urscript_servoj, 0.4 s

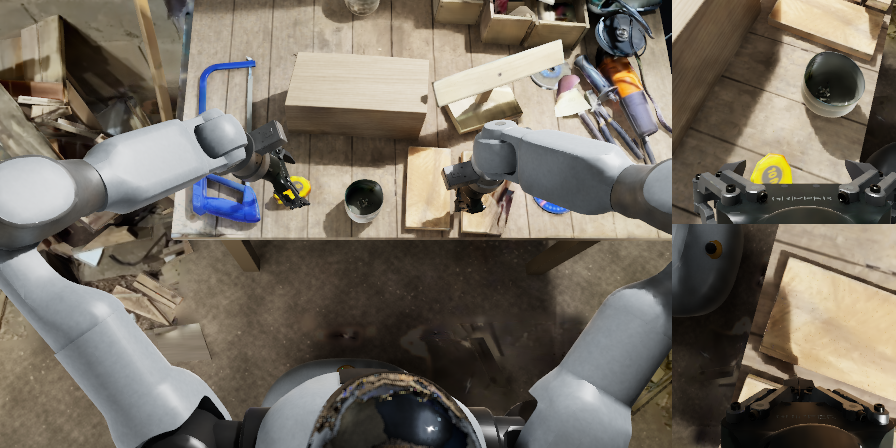R joints 42 57 -116 89 40 -15 -44, 468 -237 16, -2 5 -100, 97 26 -1, 1. L joints 130 53 -61 -95 -87 19 26, 498 110 100, 12 -44 -89, -94 -33 4, 101. Camera 67 42 1169, 30 0 -95, 0 -100 0
servoj([0.7340, 1.0024, -2.0277, 1.5609, 0.6968, -0.2572, -0.7717]) # right
rq_move(252) # right
servoj([2.2616, 0.9283, -1.0629, -1.6646, -1.5170, 0.3288, 0.4567]) # left
rq_move(3) # left

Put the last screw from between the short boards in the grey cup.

servoj([0.8091, 0.9749, -2.0194, 1.6023, 0.6902, -0.2705, -0.8231]) # right
rq_move(255) # right
rq_move(0) # left
